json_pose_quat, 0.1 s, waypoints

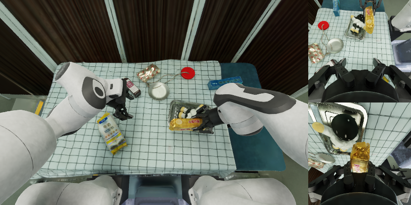R 302 -194 136, -1 59 -81, -100 -3 -1, 45. L 357 108 209, 1 -50 -86, -100 -2 0, 85. Camera 80 0 865, 42 0 -91, 0 -100 -1
{"right": {"position": [0.302, -0.194, 0.136], "rotation": [0.220, -0.681, 0.662, 0.222], "gripper": 0.045}, "left": {"position": [0.357, 0.108, 0.209], "rotation": [0.183, 0.688, -0.677, 0.184], "gripper": 0.085}}

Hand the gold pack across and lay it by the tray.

{"right": {"position": [0.264, -0.254, 0.101], "rotation": [0.206, -0.690, 0.659, 0.217]}, "left": {"position": [0.356, 0.108, 0.212], "rotation": [0.180, 0.689, -0.676, 0.187], "gripper": 0.084}}
